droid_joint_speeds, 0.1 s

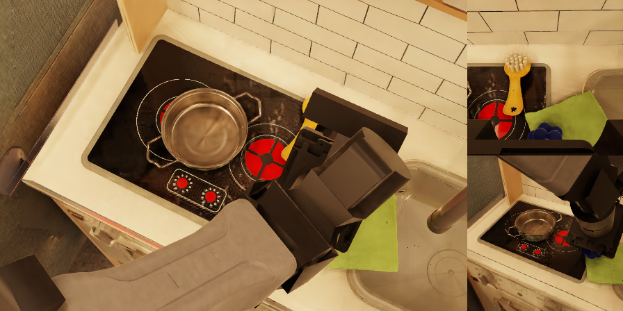R joints -26 84 40 -12 -15 -21, 292 -109 29, 60 1 -80, 0 -100 0, 39. Camera 75 -113 766, 29 15 -94, 44 -90 0

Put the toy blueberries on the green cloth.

[0.00, 0.00, 0.00, 0.00, 0.00, 0.00, 0.69]
